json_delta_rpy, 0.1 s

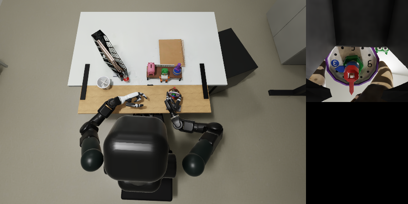R 458 -173 93, 98 -17 8, 17 99 -2, 79, tips 13 14 207, 18 109 203, -3 55 138, -25 64 135, -47 75 136. L 385 26 91, -35 -93 9, 92 -36 -17, 49, tips 6 40 185, 15 140 186, 25 88 133, 47 96 126, 69 107 120. Camera 31 -35 1120, 32 0 -95, 4 -100 1

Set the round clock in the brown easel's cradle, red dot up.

{"right": {"position": {"x": 0.6, "y": 1.1, "z": -1.9}, "rotation": {"roll": 0.0, "pitch": 0.2, "yaw": 0.0}, "grip": 0.35}, "left": {"grip": 0.59}}
